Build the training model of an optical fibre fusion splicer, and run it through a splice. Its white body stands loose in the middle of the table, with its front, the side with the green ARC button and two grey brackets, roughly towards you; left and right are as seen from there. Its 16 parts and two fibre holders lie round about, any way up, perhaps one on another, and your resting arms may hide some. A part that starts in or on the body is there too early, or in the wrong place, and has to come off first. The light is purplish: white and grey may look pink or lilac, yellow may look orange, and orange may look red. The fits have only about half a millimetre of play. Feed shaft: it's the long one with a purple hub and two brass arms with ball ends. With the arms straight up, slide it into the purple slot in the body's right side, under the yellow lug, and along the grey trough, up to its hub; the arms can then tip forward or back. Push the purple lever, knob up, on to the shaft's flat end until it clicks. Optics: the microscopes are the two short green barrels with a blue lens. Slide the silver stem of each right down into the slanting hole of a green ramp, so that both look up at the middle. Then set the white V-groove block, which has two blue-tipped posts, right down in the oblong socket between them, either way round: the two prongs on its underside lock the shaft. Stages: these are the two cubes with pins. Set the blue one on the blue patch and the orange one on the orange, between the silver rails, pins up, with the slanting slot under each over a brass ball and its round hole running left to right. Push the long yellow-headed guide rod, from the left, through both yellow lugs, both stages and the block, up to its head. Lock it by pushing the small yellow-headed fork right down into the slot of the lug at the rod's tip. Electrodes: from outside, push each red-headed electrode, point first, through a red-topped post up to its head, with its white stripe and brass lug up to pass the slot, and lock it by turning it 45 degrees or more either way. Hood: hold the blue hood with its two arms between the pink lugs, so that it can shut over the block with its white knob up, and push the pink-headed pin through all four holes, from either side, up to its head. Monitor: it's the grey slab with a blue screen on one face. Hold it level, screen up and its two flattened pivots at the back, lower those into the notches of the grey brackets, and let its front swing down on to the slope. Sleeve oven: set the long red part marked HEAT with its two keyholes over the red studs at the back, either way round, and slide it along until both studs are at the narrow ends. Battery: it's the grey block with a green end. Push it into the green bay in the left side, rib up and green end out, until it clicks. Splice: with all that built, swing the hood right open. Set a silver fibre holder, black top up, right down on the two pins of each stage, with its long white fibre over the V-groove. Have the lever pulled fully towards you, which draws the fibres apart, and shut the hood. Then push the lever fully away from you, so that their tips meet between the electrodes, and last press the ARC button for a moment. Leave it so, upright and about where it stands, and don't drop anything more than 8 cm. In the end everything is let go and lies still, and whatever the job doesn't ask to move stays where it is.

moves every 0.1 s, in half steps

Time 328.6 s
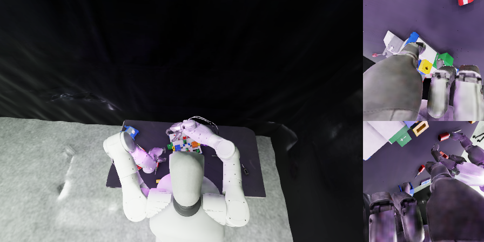C559 R487793393466590471550491414049e569720334 L475812362533594506483500598035e428695332

L492500474501500498500
L492500474501502496500
L492502474e470510490
L492502474501502498500e467510486
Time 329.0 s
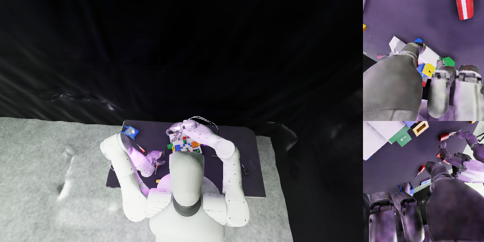C559 R487793393466590471550491414049e569720334 L473812357535594506484500599035e425696331

L489502475499502496500
L489500475
L492500474
L492502474501502498500e472512488
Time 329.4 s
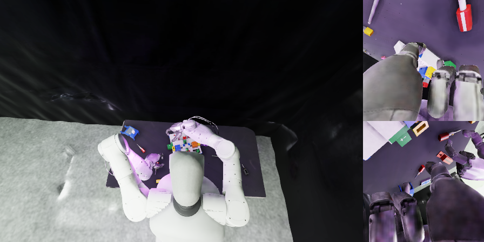C559 R487793393466590471550491414049e569720334 L471812352537593505485500599035e422697330

L492504474e460516482
L489504475501500496500
L490504473
L493502472499502497500
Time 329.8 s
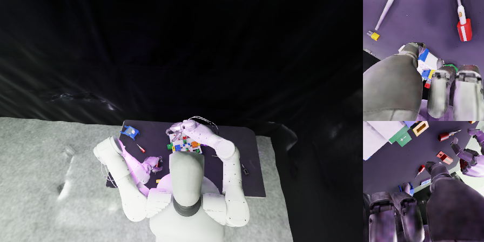C559 R487793393466590471550491414049e569720334 L469813345539592505487500599035e416700327

L492502474e460514474
L491502476501502496500e453518469
L491504476
L492506474
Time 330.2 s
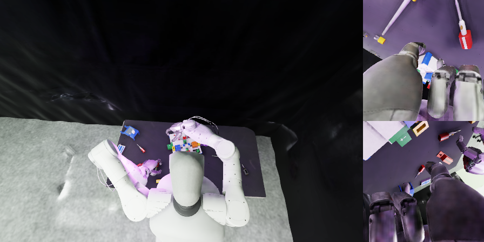C559 R487793393466590471550491414049e569720334 L468813341541591505488500599035e411702324

L492506474499502497500e462518470
L492506474e450522460
L489506475501500496500
L490506473
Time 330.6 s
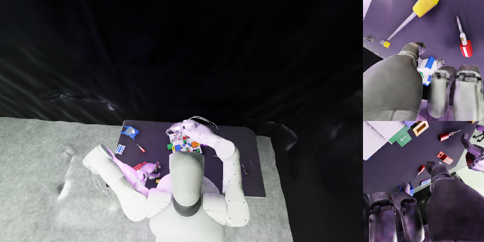C559 R487793393466590471550491414049e569720334 L466814335543590505490500599035e404705319

L492506474501500498500e465516465
L493504477499502497500e455520451
L494502487
L496504488
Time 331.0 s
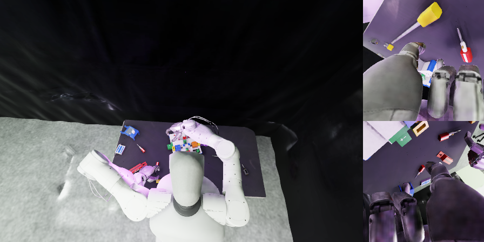C559 R487793393466590471550491414049e569720334 L465815330544590504491500600035e398708312

L495506484501500498500e469518460
L495506484e464522445
L494504485501500498500
L494504485
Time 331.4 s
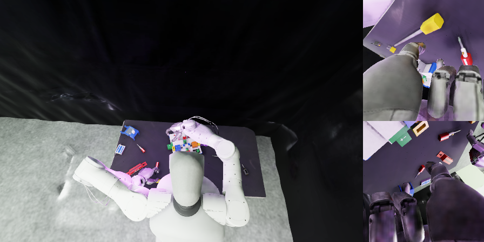C559 R487793393466590471550491414049e569720334 L463816326545589504491500600035e393711305

L496504488501502498500e478514459
L495504490e472518446
L498502493
L499504491
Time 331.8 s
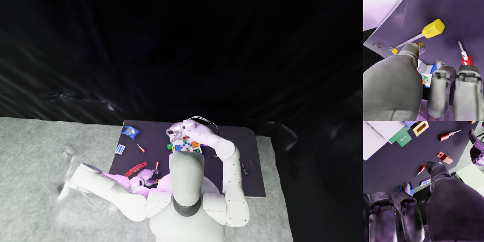C559 R487793393466590471550491414049e569720334 L463817324546589504492500600035e390713298

L497504490e486512466
L496502492501500498500e484512459
L499500496
L498502493
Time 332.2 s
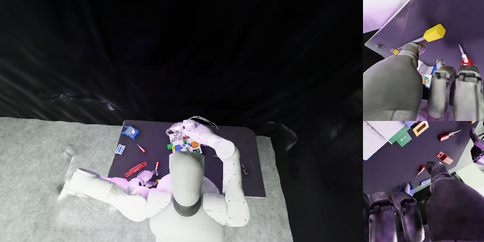C559 R487793393466590471550491414049e569720334 L462818323547588504493500600035e388715293

L498502493
L496504492e493506478
L496504492e492508474
L499500497501500498500
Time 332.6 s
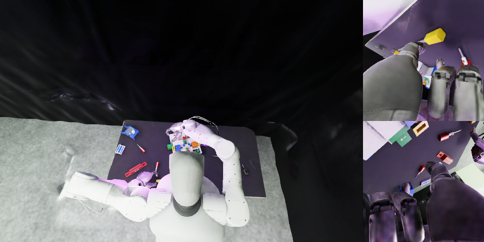C559 R487793393466590471550491414049e569720334 L462818321547588504492500600035e387716290

L498502495
L498502493
L498502493
L499502496e496504486
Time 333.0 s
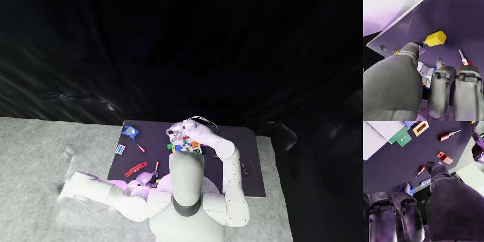C559 R487793393466590471550491414049e569720334 L461819320547588504493500600035e387716290

Le496504486
hold
hold
hold
L506510502501502498500
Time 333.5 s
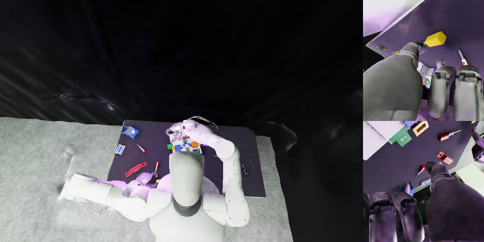C559 R487793393466590471550491414049e569720334 L461819320547588504493499600035e386718287

L511520504
L513524505
L514524503
L509516503
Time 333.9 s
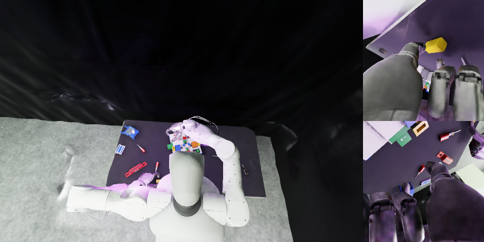C559 R487793393466590471550491414049e569720334 L464824320548588504494499600035e385727277

L509514503
L512518502
L512520502
L506512502499500497500
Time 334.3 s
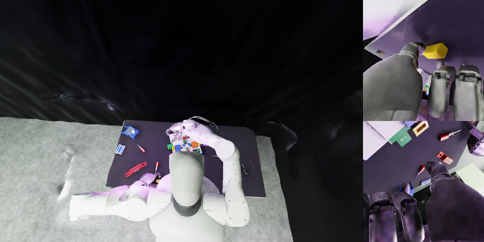C559 R487793393466590471550491414049e569720334 L466827320548588504494499600035e386734270

L504508501
L506510500
L504506499500500500476e505518479
L502502501500500500476e503508486
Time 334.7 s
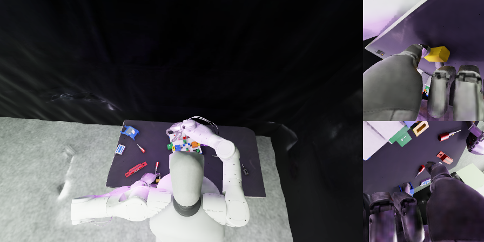C559 R487793393466590471550491414049e569720334 L467829321549587503494500600018e386737267

L501502498500500500494
hold
hold
hold
L498490499500500500506
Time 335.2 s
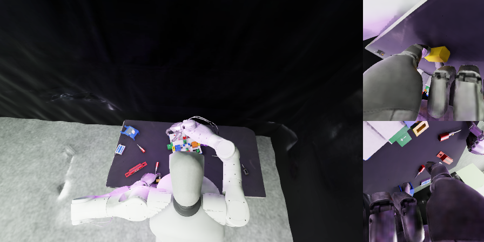C559 R487793393466590471550491414049e569720334 L467829321549587503494499600017e387737266

L498478499
L499472502
L499474502
L500474500
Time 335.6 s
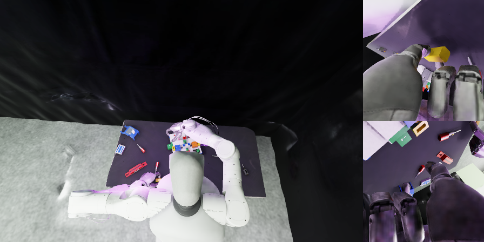C559 R487793393466590471550491414049e569720334 L467824321549587503494500600017e385730273

L500472500
L500484500
hold
hold
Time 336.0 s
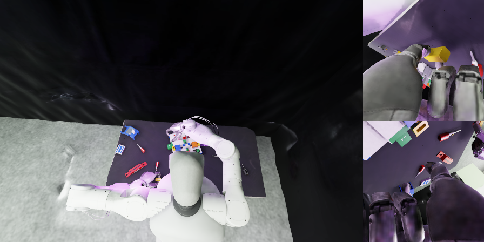C559 R487793393466590471550491414049e569720334 L467820321549587503494500600017e385725279

hold
R502500501501500503500 L488496504498498499500
R506502502502504505500 L478494509
R507502504502506507500 L476492509497500501500
R507502504502506507500 L476490509
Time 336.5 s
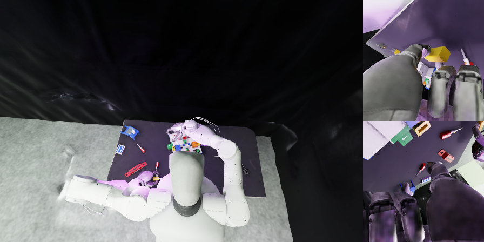C559 R489794394462589473548494412049e572720334 L463819322549587502492502600017e386718288

R507502504504504508500 L476490509498500499500
R507502504504504508500 L476492509
R506502502502506505500 L475492511496500499500
R504502501 L482494509
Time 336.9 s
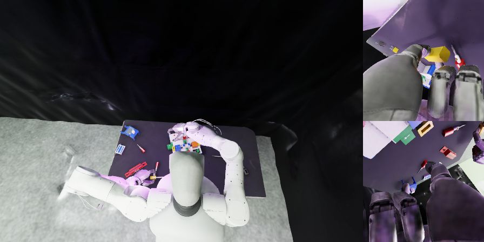C559 R490794394458588477545498411049e575721333 L458818324550587500492504600017e389711294

R505500504502504505500e516514497 L484492509e503482499
R505502504504506508500e520518496 L478492507497498501500e504478499
R509504505502506505500 L477490511
R507502504502504505500 L477490511498500499500
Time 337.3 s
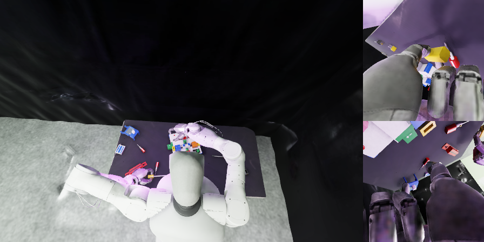C559 R491794395453586480542502409049e579723332 L453816326549587499491506599017e390706295

R507502504504504508500 L475492511496500499500
R508502503504506508500 L475490511
R507502504502506505500 L475490511498498499500
R503502503 L482494509
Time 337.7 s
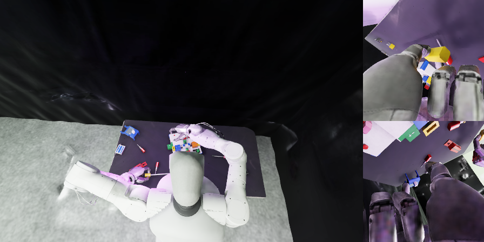C559 R492795396449584484538505408049e581725332 L448814327550587498490508599017e392701297

R504502501502504505500 L484494509498500499500
R505502504504506508500 L479492512496500499500e513478517
R507502504502506505500 L477492513496500499500e516478520
R507502504502506505500 L477492511496500501500
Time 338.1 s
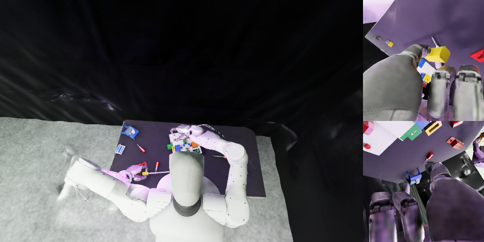C559 R493795396445583487535508407049e583726331 L444813330551586496490510599017e394698299

R507502504504506508500 L477492511496498501500
R508502503504504508500 L477490513
R507502504502504505500 L477490513496498499500e515482518
R503502503501504504500 L484494509e519486525
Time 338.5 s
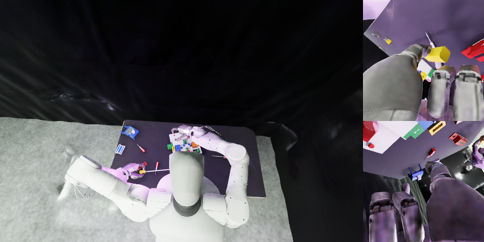C559 R495796397441580491531512406049e585728330 L438811332551586494488514598017e396694301

R504502501502504505500 L485496507498500499500
R506502502504504506500 L481494513496500499500
R507502504502506505500 L480492516494498500500
R507502504502506507500 L478490516e516486516
